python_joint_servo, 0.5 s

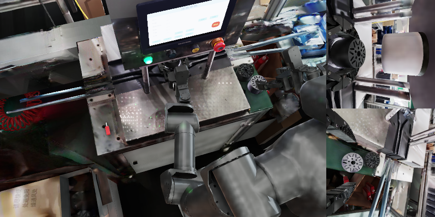R joints 13 -62 18 -138 -84 33 -53, 350 -220 459, 60 9 -79, 13 -99 -1, 105. L joints -7 18 -27 -90 19 2 14, 591 115 489, 97 -20 -14, -20 -98 0, 74. Camera 28 394 1423, 35 -15 -93, -40 -92 0
right.servo_j([0.226, -1.091, 0.322, -2.408, -1.471, 0.584, -0.918])
right.gripper.move(0.105)
left.servo_j([-0.128, 0.312, -0.471, -1.569, 0.325, 0.033, 0.246])
left.gripper.move(0.074)

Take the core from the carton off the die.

left.servo_j([-0.048, 0.373, -0.458, -1.725, 0.333, 0.057, 0.270])
left.gripper.move(0.060)
